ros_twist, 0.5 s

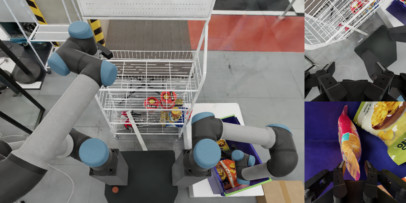R 196 -562 -531, 40 61 -69, -35 -59 -73, 43. L 321 251 303, -2 0 -100, -66 -75 1, 85. Camera -198 6 1024, 49 -1 -87, 1 -100 2

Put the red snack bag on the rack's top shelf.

right_twist: {linear: {x: 0.001, y: 0.002, z: 0.006}, angular: {x: 0.01, y: -0.01, z: 0.00}}
right_gripper: {position: 0.038}
left_twist: {linear: {x: 0.000, y: 0.000, z: 0.000}, angular: {x: 0.00, y: 0.00, z: 0.00}}
left_gripper: {position: 0.085}
